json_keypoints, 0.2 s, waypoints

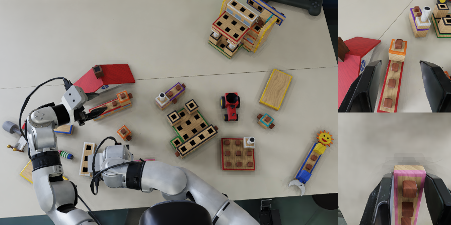R 218 126 25, 0 -1 -100, 100 1 0, 31. L 388 183 116, 42 -77 -48, -87 -49 1, 43. Camera 69 12 950, 31 -2 -95, -8 -100 0
{"right": {"points": [218.1, 126.8, 144.8, 192.3, 125.8, 24.8, 243.3, 126.2, 24.7]}, "left": {"points": [337.3, 274.9, 173.7, 360.3, 167.4, 116.0, 415.7, 198.4, 115.3]}}

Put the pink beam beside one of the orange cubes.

{"right": {"points": [219.8, 126.7, 146.0, 202.1, 125.6, 25.8, 239.6, 125.8, 26.1]}, "left": {"points": [337.4, 274.8, 173.7, 359.7, 166.9, 116.1, 416.3, 198.5, 115.3]}}
